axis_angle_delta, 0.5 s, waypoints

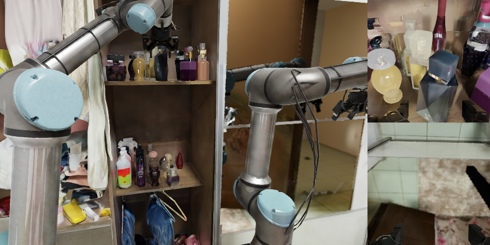R 265 -899 417, 48 0 -88, -2 100 -1, 88. L 428 -72 702, 77 -7 -64, -9 -100 0, 75. Camera -554 53 634, 95 -22 -22, -23 -97 0

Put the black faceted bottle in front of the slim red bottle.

right rotation: -0.99 -0.02 -0.17 0.1
left position: 4.3 -0.6 -2.7; rotation: -0.03 0.08 -1.00 6.1; gripper: 7.5
